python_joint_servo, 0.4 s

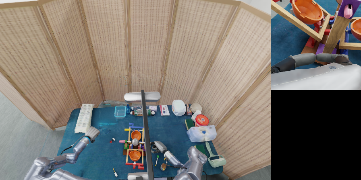R joints 42 -97 -16 -76 -71 73 25, 343 -115 51, -13 89 -44, 97 21 14, 0, tips -8 104 106, -23 117 131, -28 81 85, -45 83 78, -63 85 72. L joints -30 -41 -19 -111 64 31 36, 400 328 183, 0 0 -100, 91 -42 0, 23, tips -5 93 118, 14 119 146, 16 84 79, 34 90 74, 51 88 66. Camera -97 30 1247, 69 -3 -72, -4 -100 0
right.servo_j([0.740, -1.697, -0.272, -1.331, -1.237, 1.278, 0.436])
right.gripper.move(0.000)
right.move_thumb(-0.008, 0.104, 0.106)
right.move_index(-0.023, 0.117, 0.131)
right.move_middle(-0.028, 0.081, 0.085)
right.move_ring(-0.045, 0.083, 0.078)
right.move_little(-0.063, 0.085, 0.072)
left.servo_j([-0.525, -0.715, -0.323, -1.935, 1.124, 0.548, 0.631])
left.gripper.move(0.023)
left.move_thumb(-0.005, 0.093, 0.118)
left.move_index(0.014, 0.119, 0.146)
left.move_middle(0.016, 0.084, 0.079)
left.move_ring(0.034, 0.090, 0.074)
left.move_little(0.051, 0.088, 0.066)

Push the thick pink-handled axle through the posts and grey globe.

right.servo_j([0.822, -1.678, -0.238, -1.381, -1.133, 1.184, 0.353])
right.move_little(-0.063, 0.085, 0.073)
left.gripper.move(0.029)
left.move_thumb(-0.005, 0.093, 0.117)
